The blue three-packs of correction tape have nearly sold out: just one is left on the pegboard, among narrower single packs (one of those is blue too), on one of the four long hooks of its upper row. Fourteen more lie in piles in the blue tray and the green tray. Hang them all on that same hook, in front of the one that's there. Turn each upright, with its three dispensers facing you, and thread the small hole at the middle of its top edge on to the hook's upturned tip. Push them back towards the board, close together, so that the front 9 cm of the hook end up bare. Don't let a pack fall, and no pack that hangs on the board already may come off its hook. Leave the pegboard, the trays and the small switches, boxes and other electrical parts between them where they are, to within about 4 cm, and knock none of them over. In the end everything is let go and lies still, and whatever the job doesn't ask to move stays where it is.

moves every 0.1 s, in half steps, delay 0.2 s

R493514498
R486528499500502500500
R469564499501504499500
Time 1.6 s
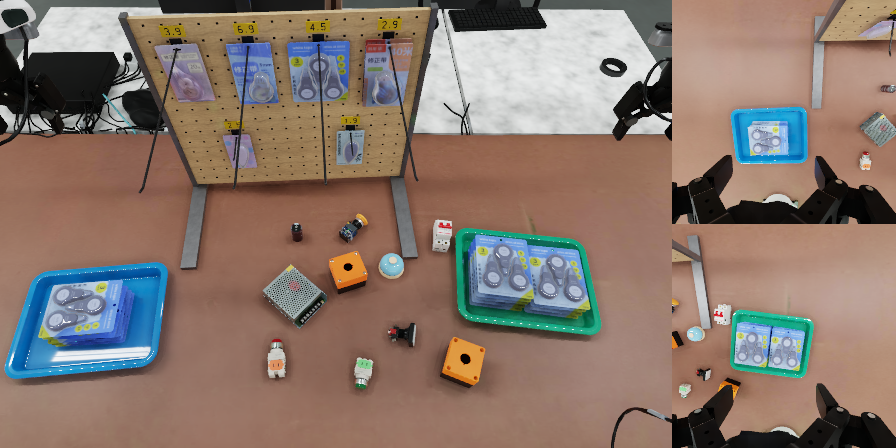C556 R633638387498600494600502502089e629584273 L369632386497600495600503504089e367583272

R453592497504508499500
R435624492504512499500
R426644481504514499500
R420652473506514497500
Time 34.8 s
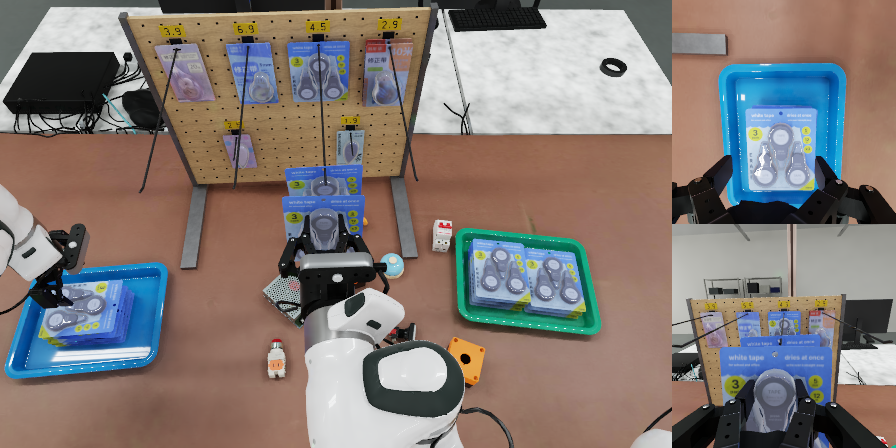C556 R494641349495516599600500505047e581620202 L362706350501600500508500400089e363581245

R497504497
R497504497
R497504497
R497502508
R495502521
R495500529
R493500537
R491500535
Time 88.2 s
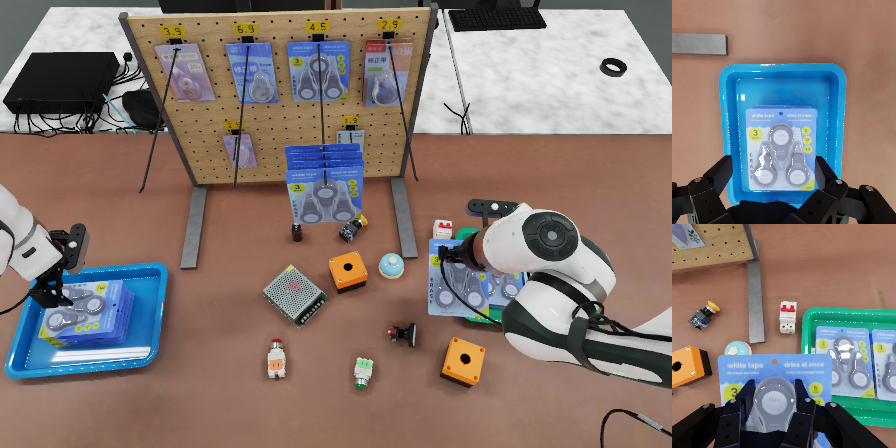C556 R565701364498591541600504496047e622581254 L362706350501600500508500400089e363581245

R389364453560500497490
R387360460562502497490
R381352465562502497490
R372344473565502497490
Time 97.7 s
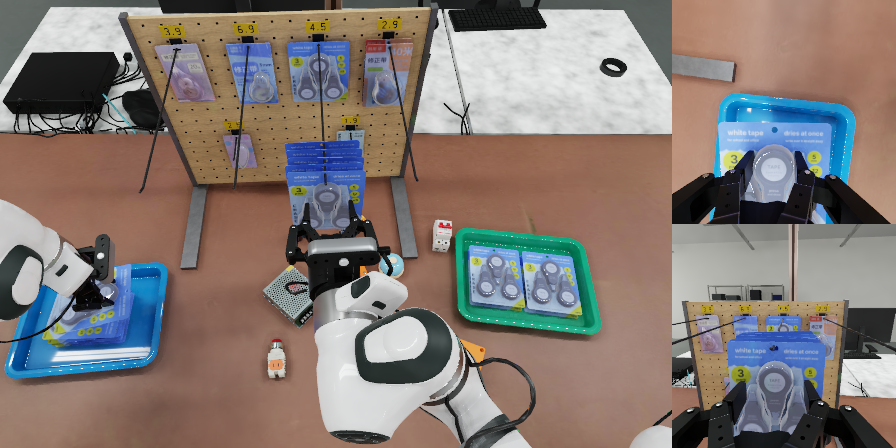C556 R496642358494510599600498507066e582609213 L376714349510599509520507402047e363581247

R661612477445506505513 L646398469544452468490
R655618480440504506506 L643398475544452468490
R649618488442504507510 L635400479545452469490
R645614495444502508500 L629400484545450472490
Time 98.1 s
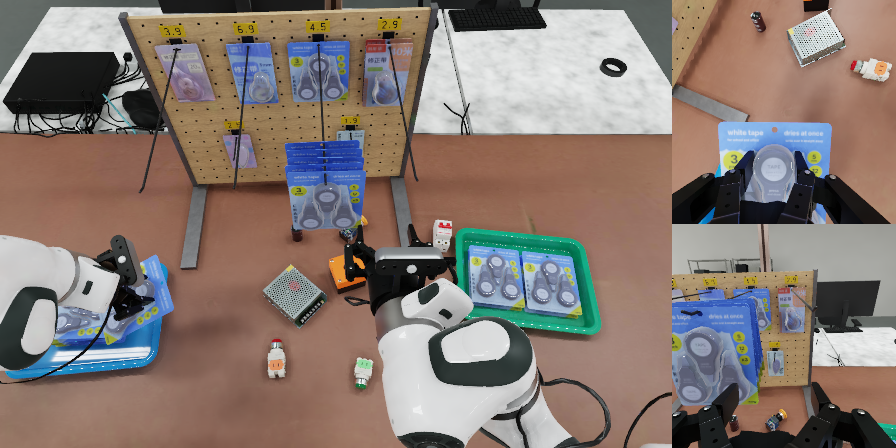C556 R520652353498526597600499502080e597602208 L402700345523593530542518411047e359586225

R640606507446504509500 L625400488545450472490
R637598516449504509500 L626398493544448471490
R633590527450504511500 L632396496542450466490
R632586534451504509500 L636394500542450466490
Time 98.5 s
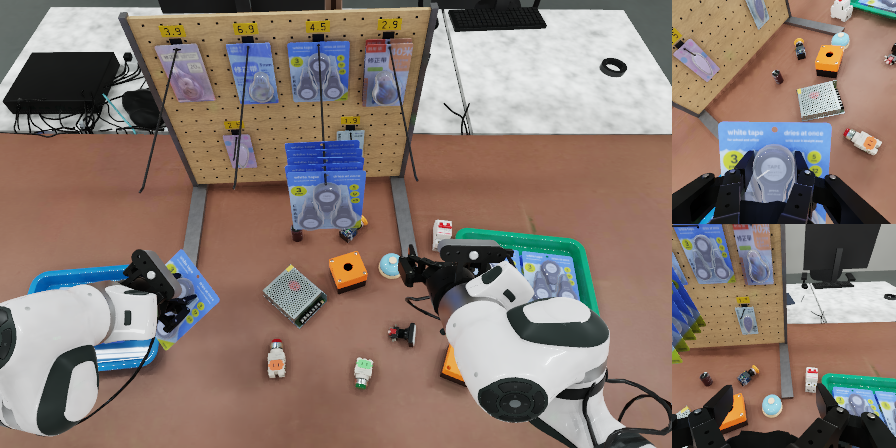C556 R545670353501552585600500499089e613592215 L426687340528580554564526428047e364594209

R630582541453506511500 L639392503542452466490
R628580545453506511500 L640390504544450468490
R624578549454506512500 L640392502545450469490
R624576552456506511500 L639394497545448469490
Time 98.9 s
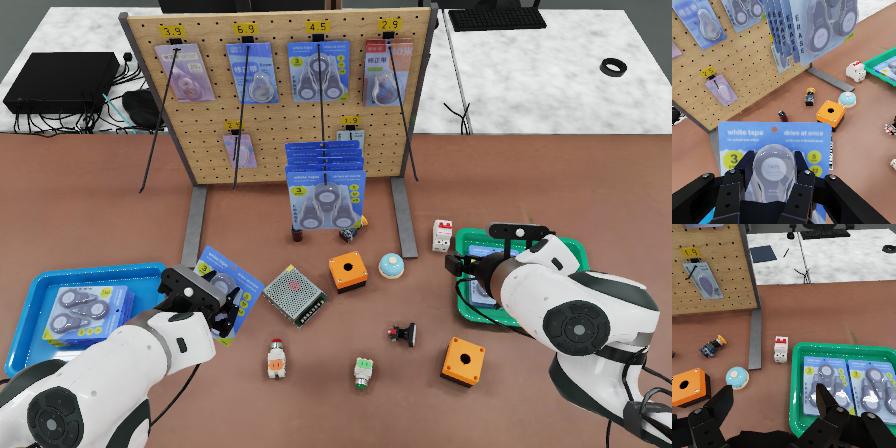C556 R572687358503575566600499496089e625585229 L452672336526560575585523452047e379609194

R625574556456506511500 L639394497548446472490
R626570560457508510500 L637394499551446472490
R627564568459508508500 L629400507551448475490
R630562573460510507500 L621408516549450477490e628660556
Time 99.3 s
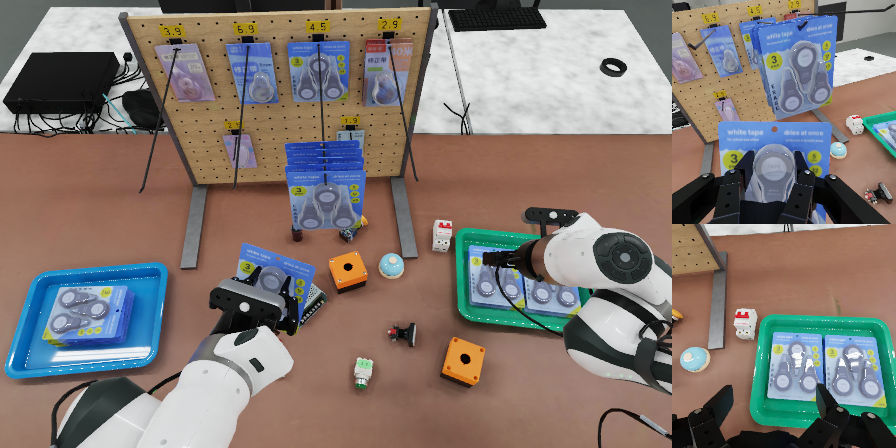C556 R594702362502590544600501494089e632582245 L475658332518544588596512475047e397638183

R631560578460510504500 L590426539542458483490e613590567
R632562582460510504500 L567438558530468486490
R621558582464508503500 L535450579519478491490
R611556583469508502500 L512458590513484493490
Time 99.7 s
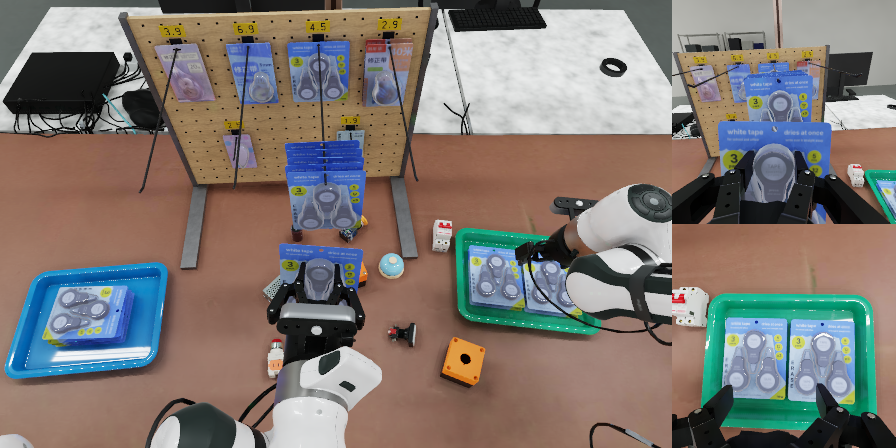C556 R614714366501597523600501492089e634582260 L492648331504525597600504495047e411661185

R579554574479508501500 L498468578510488496490e546452544
R554554565486508502500 L496478564507492496490e531442534
R528542551494506503500 L504488540503496494490
R511530539498506504500 L507498526
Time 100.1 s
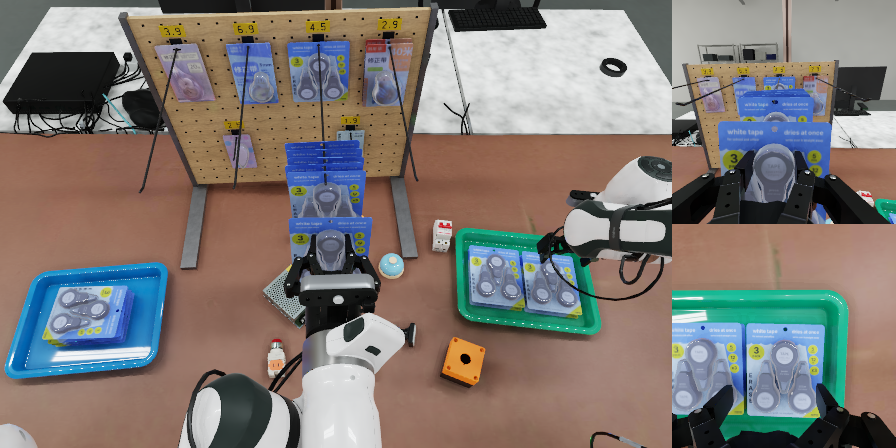C556 R633727373501600501599499489089e625586280 L496642342496518598600502504047e422661193

R497506535503506506500 L509500519e504448510
R490488534507506507500 L508500517e505456509
R490478534508506509500 L508502517
R492474532509506510500 L508504514
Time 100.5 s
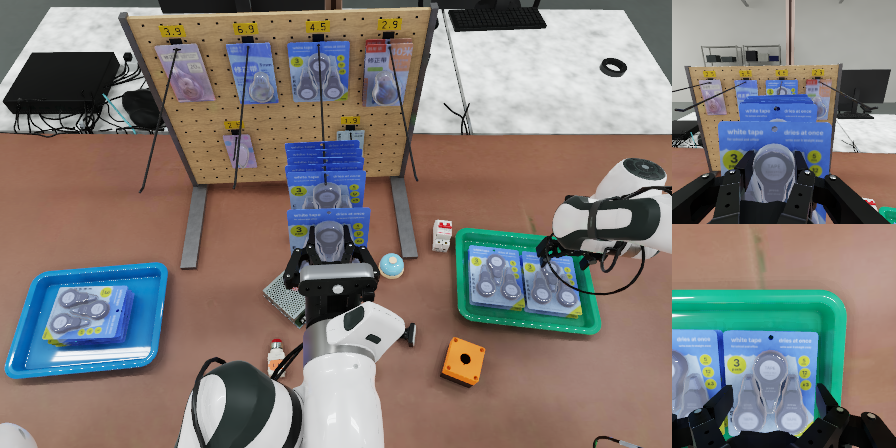C556 R637735375504600496599496489089e620591290 L496641344495518598600501505047e423658195

R490474531509506510500 L507504513
R492474529508506509500 L505500512
R493476525507504507500 L502498509
R495482515505504506500 L501498507
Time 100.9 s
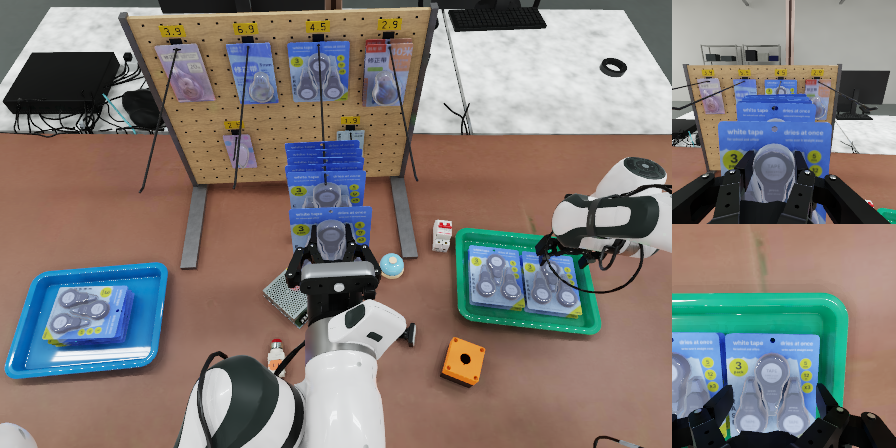C556 R637734376503600497599497489089e620591290 L496641345495518598600500505047e423654195

R494488505 L501498504
R494492497
R495494494
R496496493
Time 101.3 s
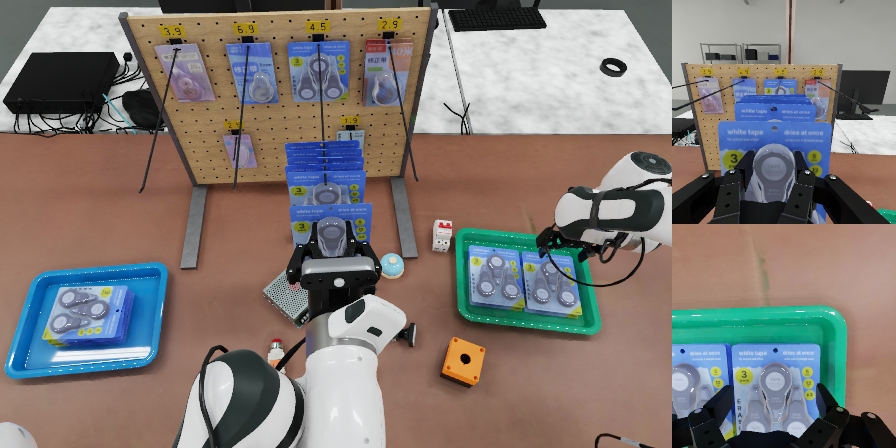C556 R636732380500600500599500486089e621591291 L497641346495518598600499505047e423652196

R498500491
R499502490
R499502490
R499502493
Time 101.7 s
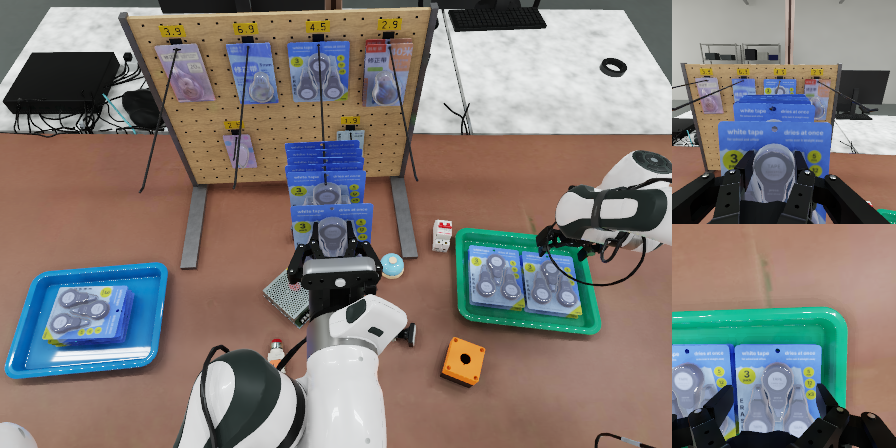C556 R636732380500600500599500486089e622591290 L497641346496518598600500505047e423652196

R499500499
hold
hold
hold
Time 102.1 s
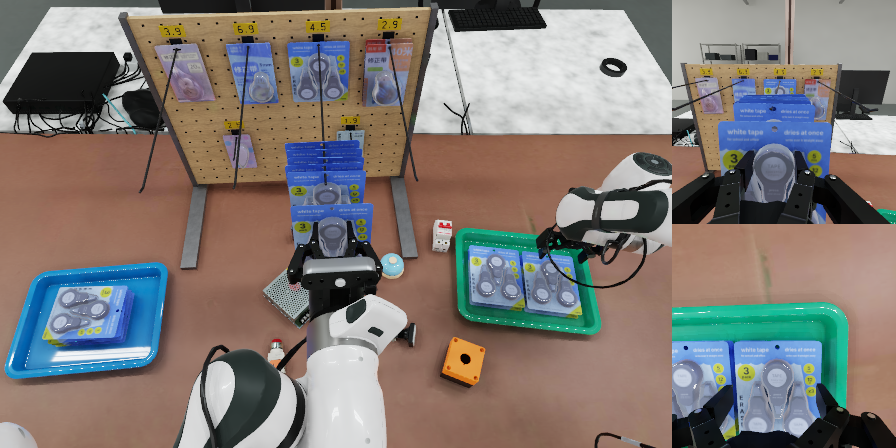C556 R636732379499600500599501486089e622590289 L497641346496518598600500505047e423652196

hold
R501512501 L497494508
R501524501 L494490520
R503544500500502500500 L492486532
R506562503 L493482542e515468522
R512572508 L494482541e513462523
R517578509500502494500 L496486537
R516562512499502493500 L502494528496502498490
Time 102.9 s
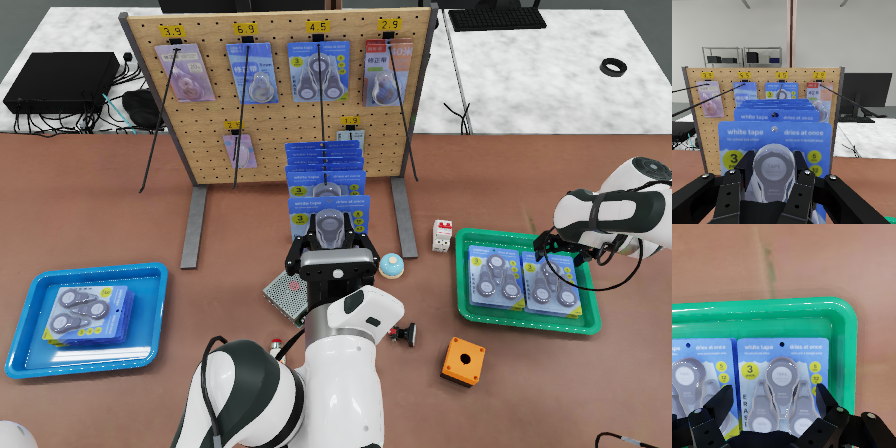C556 R634735377497600500599503486089e621591291 L496640350494516599600500506047e425652198

R515546513500500494500 L505500523493504498490
R513528518 L506504521493504498490e504456516
R512518519 L506508521493504498490
R515516519 L505510517492504497490
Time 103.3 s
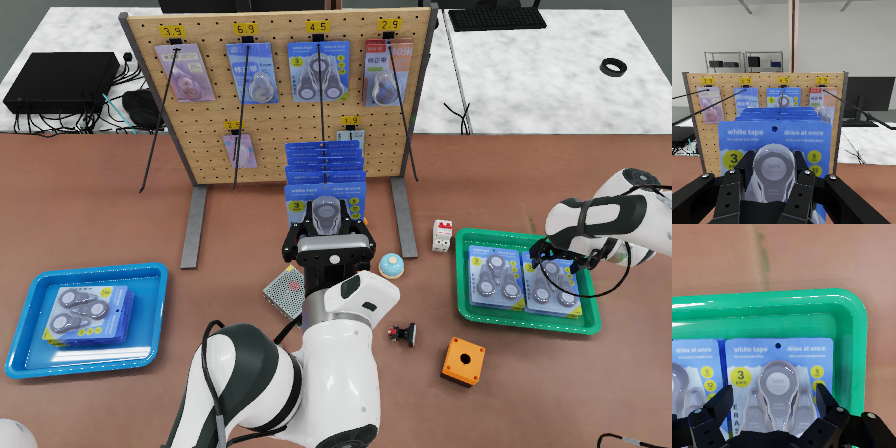C556 R634741376498600499599502485089e620594295 L494638355494514599600501506047e427651200

R513516518 L502508511492504497490
R512516516 L503506506492502497490
R508516512 L504506504493502498490
R504512507 L504506502493502498490
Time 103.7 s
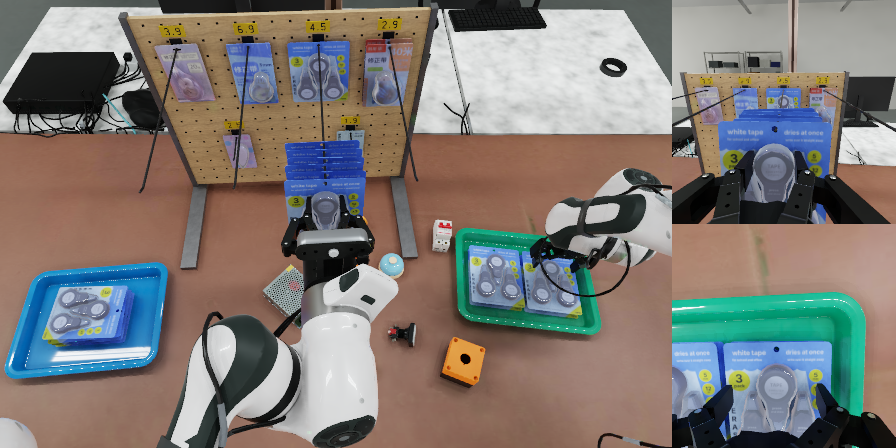C556 R635742377498600500599502485089e620594296 L494638357494514599600501506047e428649201

R501506504 L504504502493502498490
L504504502493502498490
R499496499 L504504502493502498490
R499494499 L504504502494502497490
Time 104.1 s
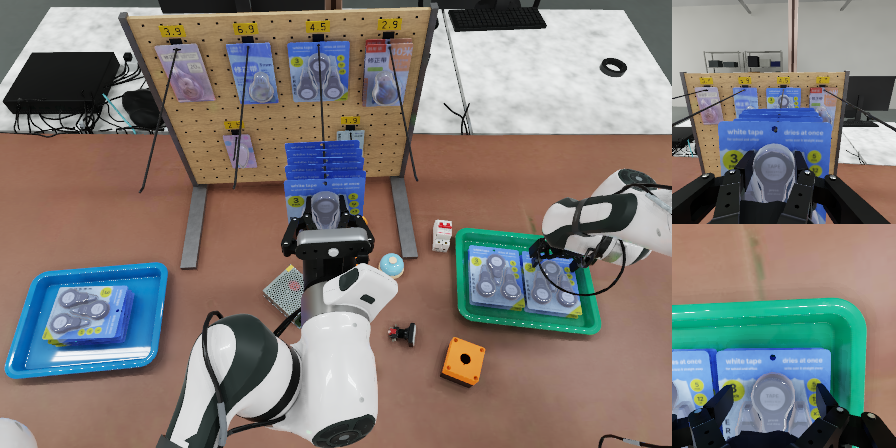C556 R636744379500600500599500485089e619596298 L494638357494515599600501506047e428648201

R497494497 L504504502
R497494497 L503504500
R499494496
R499494496
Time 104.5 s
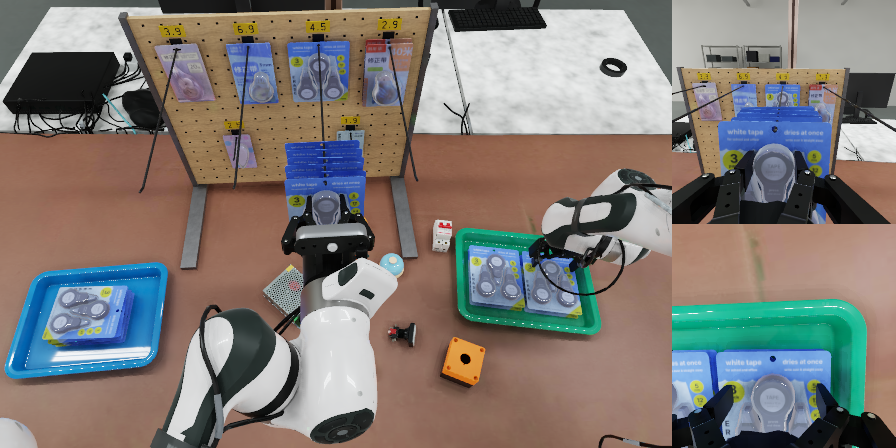C556 R636744379500600500599500485089e619596298 L494639357495517598600500505047e427645202

R499494496
R499494496
R499494496
R499494496 L499496499
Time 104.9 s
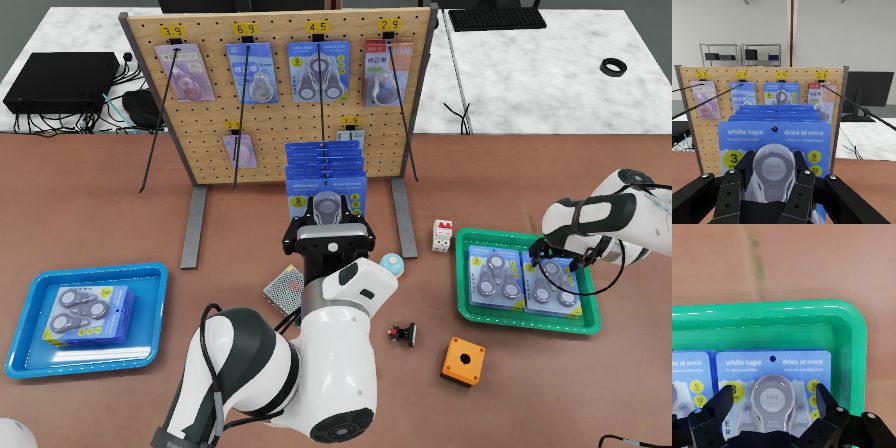C556 R636744379500600500599500485089e619596298 L495639357495518598600499505047e427645202

R499496496 L499496499
R499498496 L499496499
R500498494 L499496499
R500500494 L499496499
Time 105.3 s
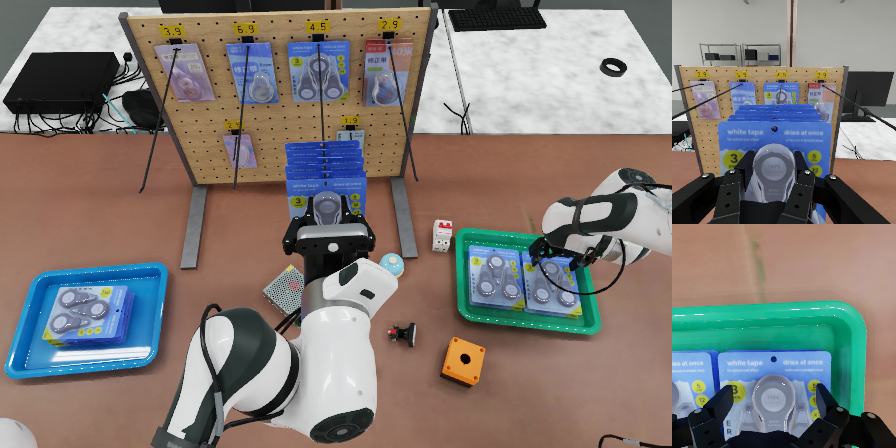C556 R636743379500600500599500485089e619596298 L495639357495518598600499505047e427645202

R500500494 L499496499
L499496499
L499496499
L499496499
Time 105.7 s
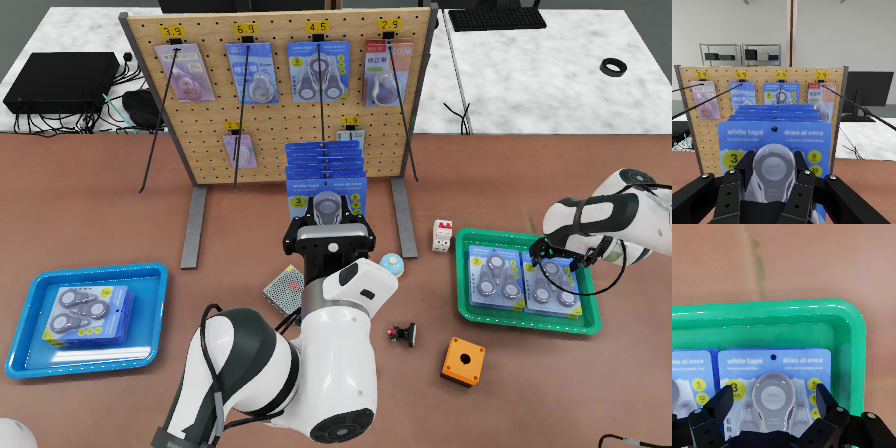C556 R636743379499600500599501485089e619595298 L495639357495518598600499505047e427645202

R500500500499500499460 L498500504
R500500500499500499460 L501504510
R500500500499500499460 L500506524508500500490
R500500500499500499460 L500506538514500501490
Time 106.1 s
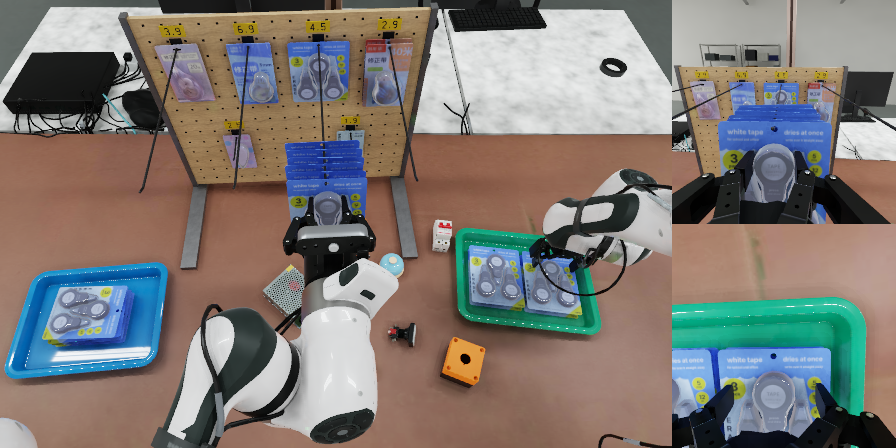C556 R636743379499600500599501485088e619595297 L495639357495518598600500505047e427645202

R500500500499500499460 L499508550521500502490
R500500500499500499460 L499508555525500501490
R500500500499500499460 L497504541521500502490e527542524
R500500500499500499460 L496502528515500502490e515522516
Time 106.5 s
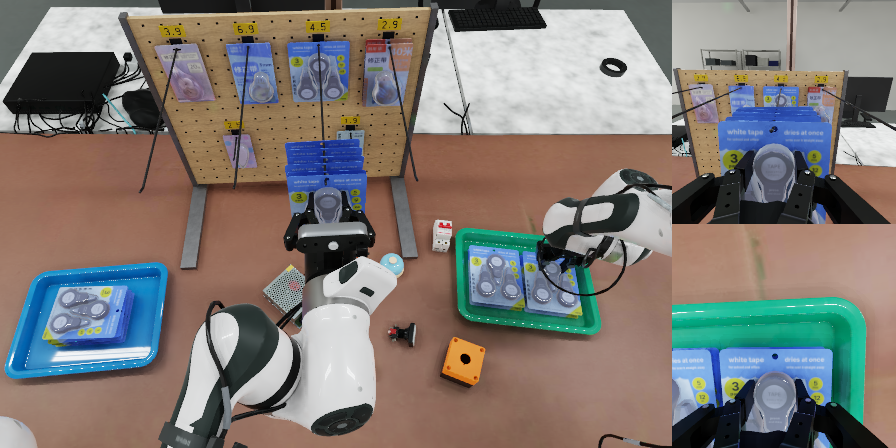C556 R636743379499600500599501485047e619595297 L495640361496513599600499505047e429648204

R500486500 L497502514507500502518
R500470500 L495500507500500500518
R501442501 L496502490500502500518
R501418504 L498504474497502500514
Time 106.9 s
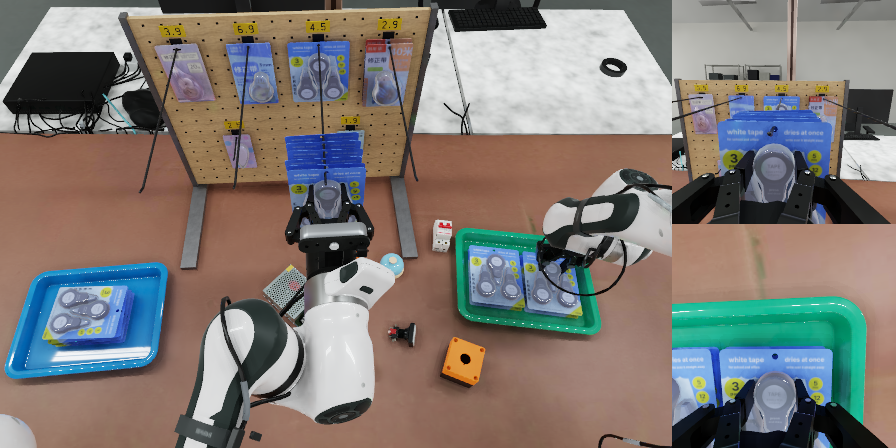C556 R636743378499600499599500485047e619595297 L495640364495505600600499505049e432653206

R498404504 L489510450496504501500e464476457
R496398501504502502490 L478518428493504504500
R475404493508500500490 L426544437480514513500
R454414485516500499490 L382570454466524523500
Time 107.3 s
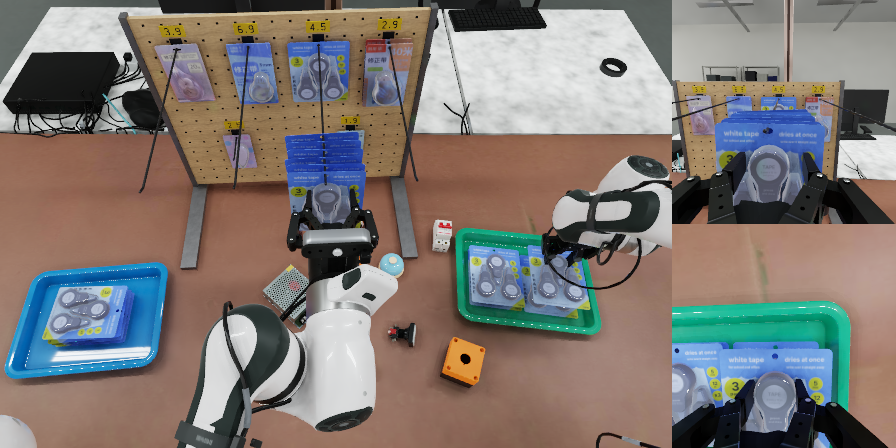C556 R636733379500600499599500486047e622591290 L496640361497504600600500503065e430653204

R414420468524498500490 L344596475453534532505
R381420457533496500490 L325620490443540539505
R359416450541496500490 L325642493435542541506
R345410444547494503490 L335658489430546542500
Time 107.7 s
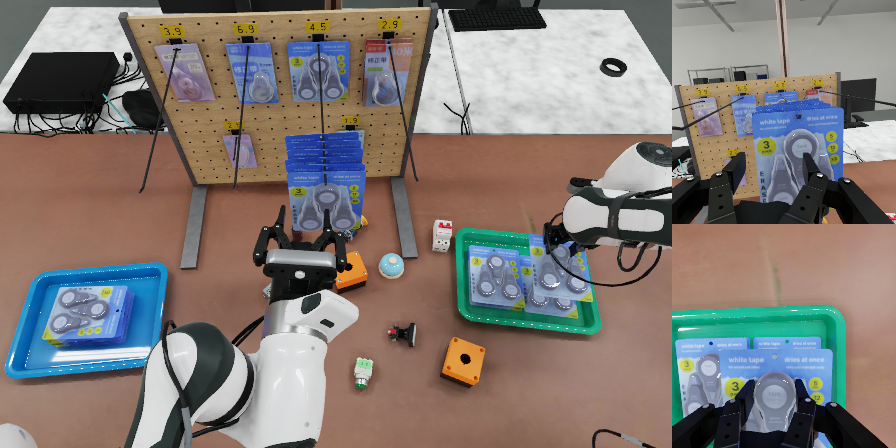C556 R630720378502600505599499486047e626585278 L482642355505508600599511494067e419644195

R344406443548494505490 L348666482427548542500
R350404443548494505490 L357670477427550542500
R358404446547494503490 L364674473430552542505
R366404452545494502490 L370674470432554541505
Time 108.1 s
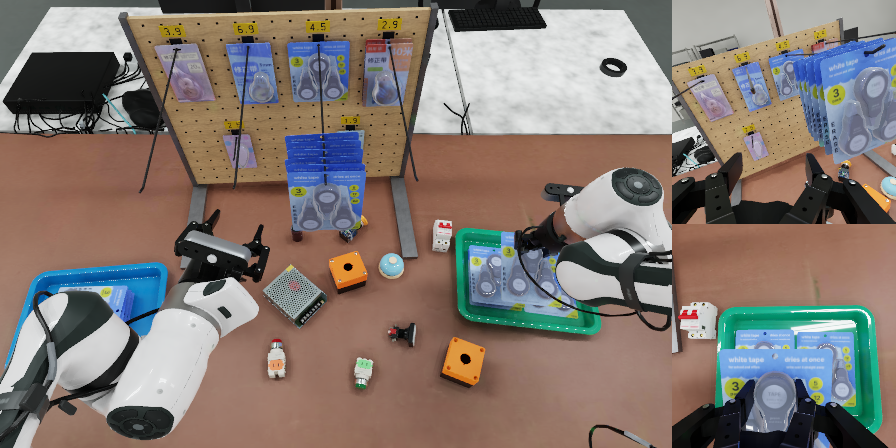C556 R606708371503596526599500489047e633582259 L454653356517532593593527474071e401615198

R369406455547496501490 L373672468435554541507
R369406458545496499490 L371666466439556543500e266414656
R367408459545496499490 L357664469439556548500e264456636
R366408460545494499490 L341664466438560551500e270488616
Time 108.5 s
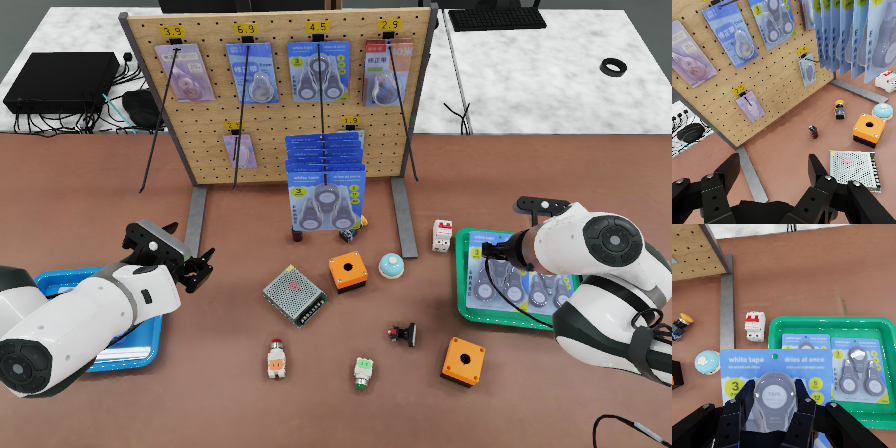C556 R586697363501590545600503492047e634582245 L434666355525556579582531452076e376592212

R364406462545494499490 L325670466435564557505e289508602
R364404465545494499490 L313676462433568557500e319518593
R361400467545496499490 L306676458431572558506e356520586
R358398470547496498490 L305664459433572557500e399514582
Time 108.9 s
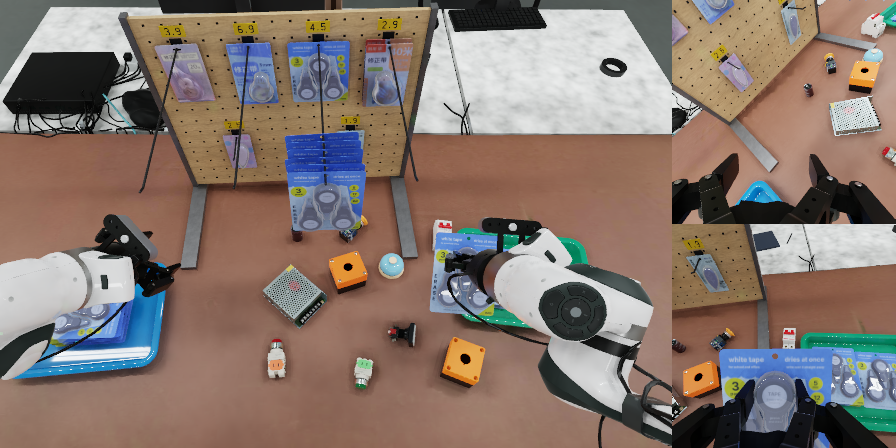C556 R561683354500576565600503496047e628584230 L414681355526576560566531432080e349588225

R353396470547496498490 L313642462437568553500e446500583
R348398468545496499490 L331618473446562547500
R346398468545494499490 L358598484456554543500
R343398468544494500490 L371592493460548545500
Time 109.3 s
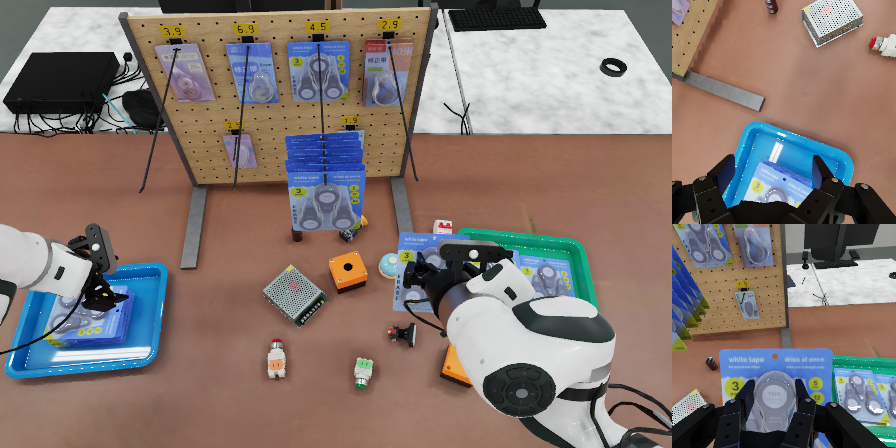C556 R541670347500559581600502499047e622588220 L385702350520595526537517409084e332590235

R339400466544492500490 L401592499467538541505
R337400465542492502490 L426590503475530534505
R346406471540492502490 L453580502482524528505
R355410478538492503490 L470566503486518521500
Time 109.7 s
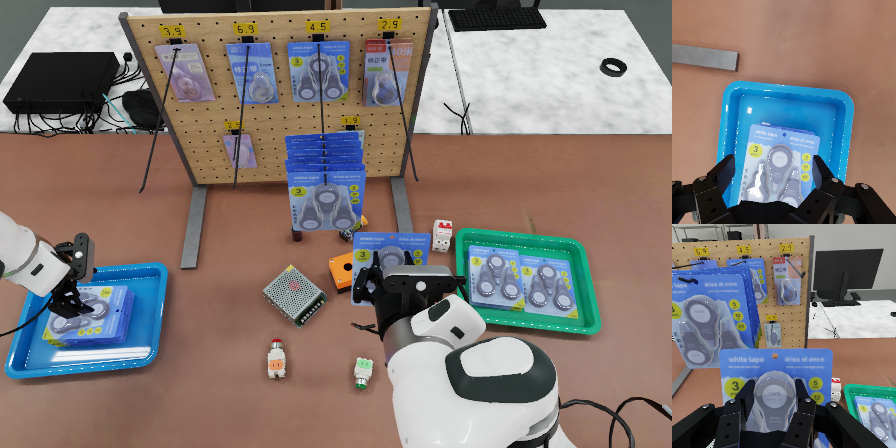C556 R519656341499539592600500501047e613591216 L367713348510599508518506402086e333588243

R382426505530494503490 L481546503491514517500
R408440527522496504490 L486530502492512512500
R436454551514496503490 L490520501494512508500
R452464566510496505490 L492516500495510507500
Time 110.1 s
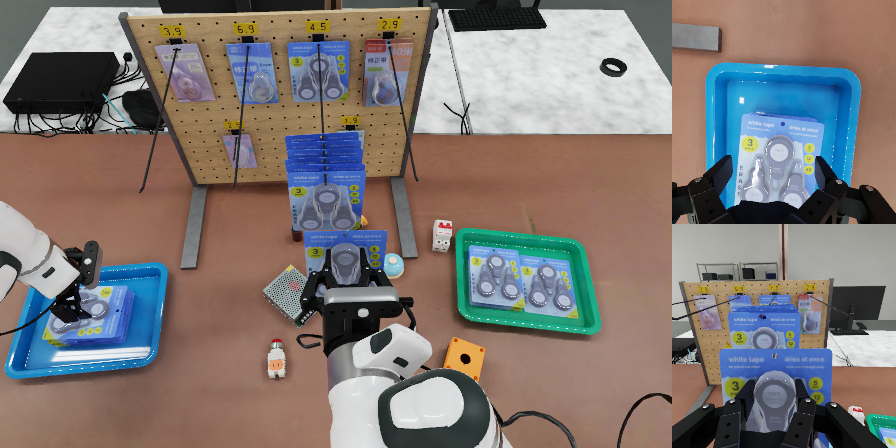C556 R501646337497523597600499504047e603595215 L364720348504600503514502401089e339585253

R464472558504496504490 L493516501495510507500
R466480545503494506490 L494516500495510507500
R465484524500492506490 L494516500495510507500
R464486508500492506490 L496512501494506505500
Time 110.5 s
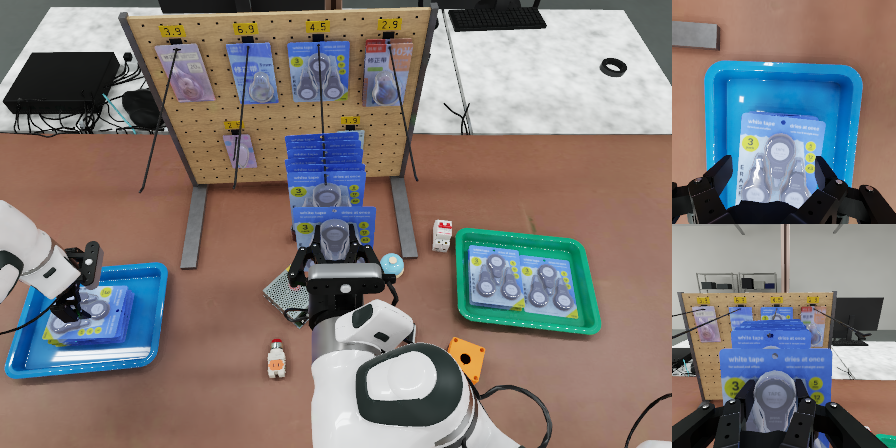C556 R499642346499518598600497502047e596596218 L363721349503600502513502401089e340585254

R465486500500492506490 L499508501
R465488497500492506490 L499504501
R467488500500492506490
R469488502500492506490
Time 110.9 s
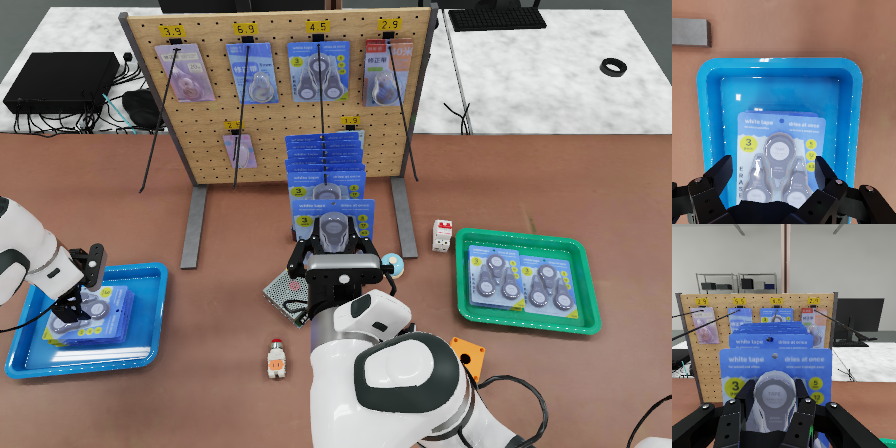C556 R498642349499518598600497502047e595597219 L363723349500600500509500400089e342584257

R474488502500494506490 L502496496
R483492502 L502496496
R490496501 L502496496
L502496496
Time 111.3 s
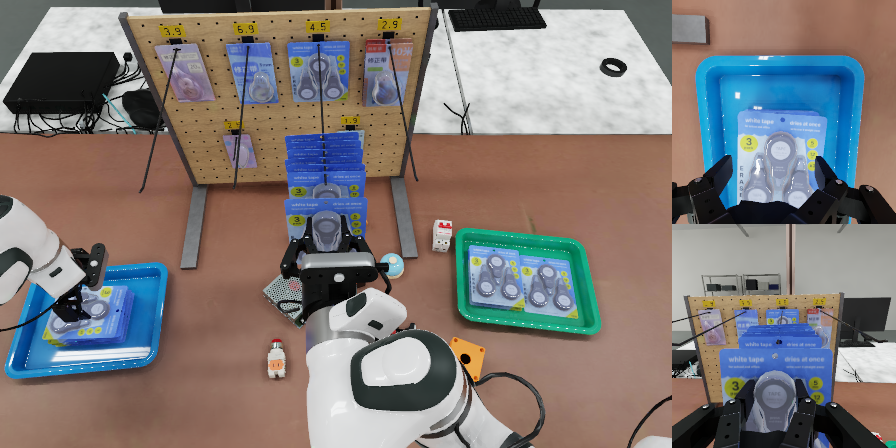C556 R495641348496518598600499505047e594597219 L362723349499600499509499400089e344584258

L502496496
L502496496
L502496496
R502500511 L503508494501504499500
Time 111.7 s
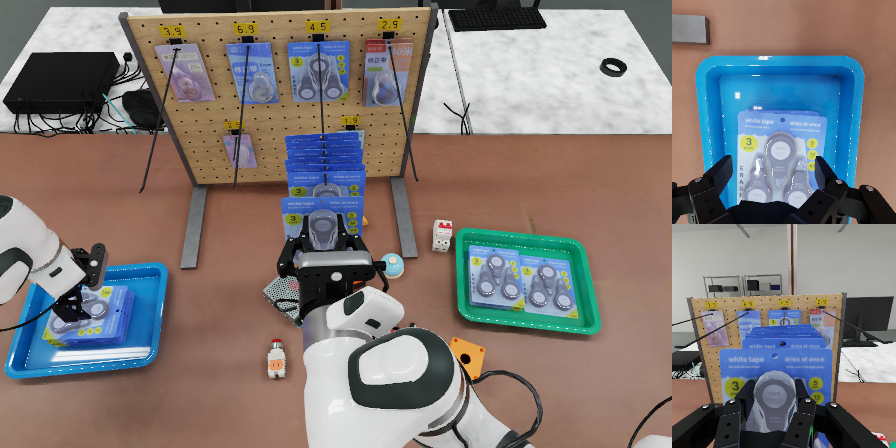C556 R494640349495518598600500505047e594597219 L362723349499600499509499400089e344584258

R503500524 L503520492501508499500
R503500536 L503540489501510499500
R501498540 L505558487501510499500
R500498535 L505566490500508500500
R497498530 L502570496500506503500
